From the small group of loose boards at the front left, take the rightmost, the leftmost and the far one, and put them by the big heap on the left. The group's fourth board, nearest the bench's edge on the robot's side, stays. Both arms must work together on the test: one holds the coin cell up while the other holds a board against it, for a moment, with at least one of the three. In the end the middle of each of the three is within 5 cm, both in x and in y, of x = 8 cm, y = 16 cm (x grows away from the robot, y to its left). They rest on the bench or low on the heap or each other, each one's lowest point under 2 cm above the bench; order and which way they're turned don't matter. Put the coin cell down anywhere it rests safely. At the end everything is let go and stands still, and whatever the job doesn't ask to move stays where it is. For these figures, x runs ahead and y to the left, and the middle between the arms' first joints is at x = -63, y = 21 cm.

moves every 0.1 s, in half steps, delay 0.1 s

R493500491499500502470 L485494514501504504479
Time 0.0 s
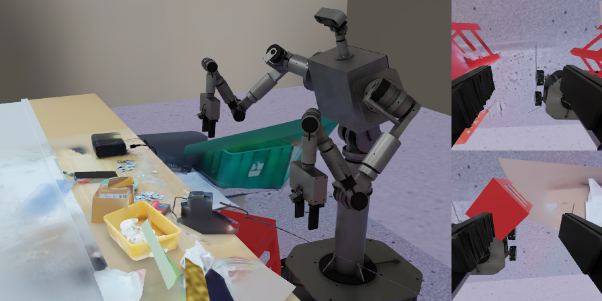C519 R483678809494600501465497594071e518660832 L560677597501600499465501594072e597661601

R478500484498500506470 L467482527499508510479
R468500476497498508492 L446472547499514515494
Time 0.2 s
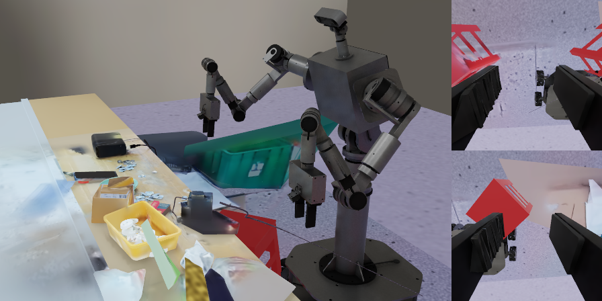C519 R482678808493600500464497593047e518660832 L559677599500600499467501595055e595661602

R462498468497498509500 L428466562500518519500
R453498458494498511500 L417460569499520521500e453476513
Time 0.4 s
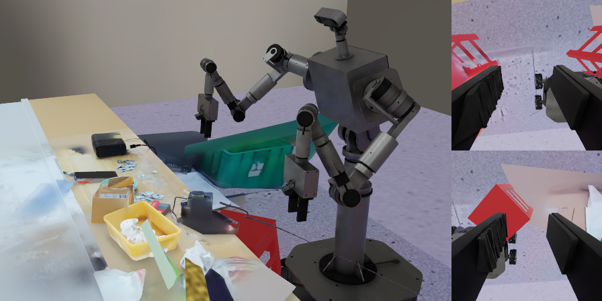C519 R479678805491600499464498593043e517660830 L552674605494600499473500596052e591659605

R447500452494498513500e486492485 L412456575498520523500e453470513
R444500447494498513500e486492485 L412456577498522523500
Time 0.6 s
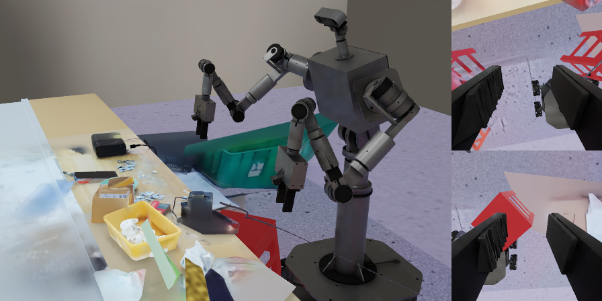C519 R474678799486599496463499593043e516660827 L543670613486599499481498598052e586657607

R441498444494496513500 L411456579500522523500
R437498444493498514500 L411454579500522525500
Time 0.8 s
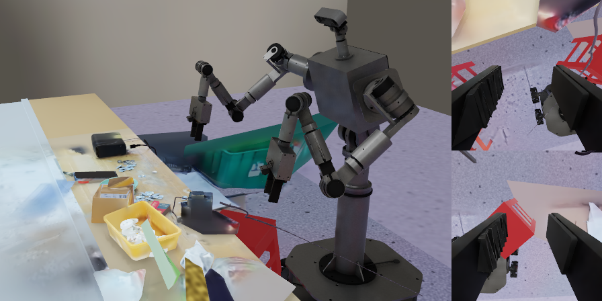C519 R467678793482598493462499592043e515659825 L533666621478597500489497599052e581654609

R439500443495498515500 L412456575498522523500
R441500444495496515500 L412458577498522523500
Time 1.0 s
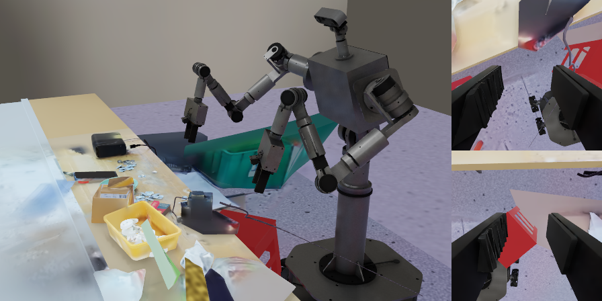C519 R461678786476597490460499592043e514658822 L523662630469595502497497600052e577651613

R441498444493496514500 L413458580498522523500
R439498443494498513500 L412468582499522521500
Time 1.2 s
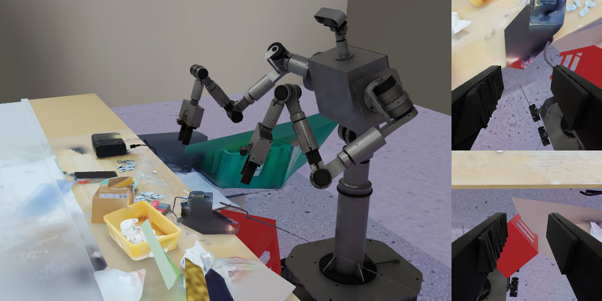C519 R455678780471595488459500591043e514658818 L514658639462592505506497600052e573648616

R439498443494498513500 L410478583501520522500
R439500445493496514500 L414494582502516520500
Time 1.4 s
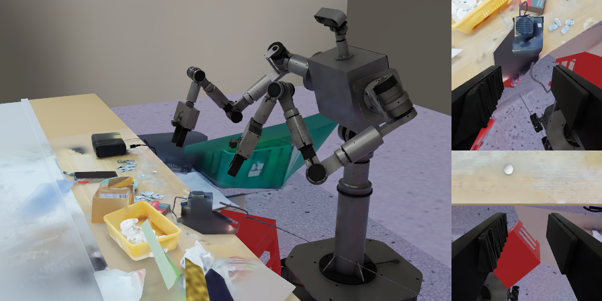C519 R448677773467593485458500591043e513657815 L504655648455589508514498599052e570646619

R441502445493496514500 L416506583500516517500
R442510446494498513500 L419522582501514515500
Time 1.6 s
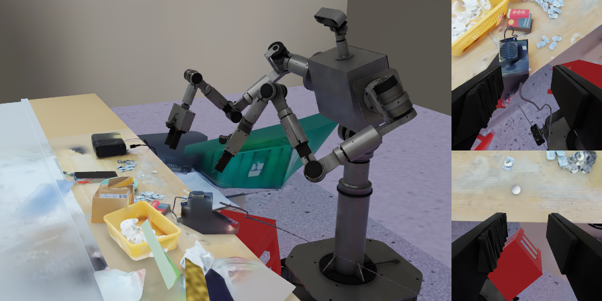C519 R442678766462591481457501590043e513656812 L494656657449585512521499598052e568645622

R440516447495498513500 L421532582504510514500
R449528457496498511500 L426544580503508510500
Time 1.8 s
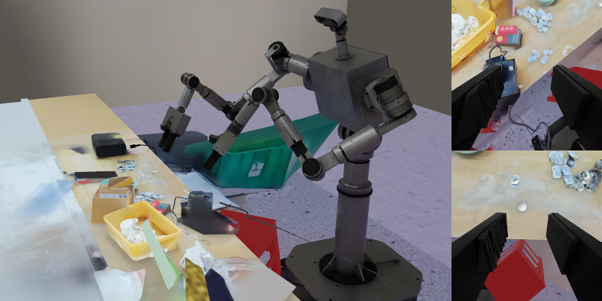C519 R435679760458588478456501590043e513655810 L485659666445582515525499597052e568645626

R459536467495498507500 L428548579503508510500
R470536483 L431556576502508511500
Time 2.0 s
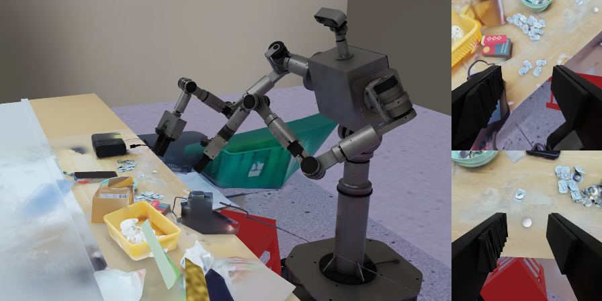C519 R430682755455586476455501589043e513655808 L476665675443580517528499596052e567645630

R479532493499500504500 L433566570503508510500
R488528498 L446576553502506505500
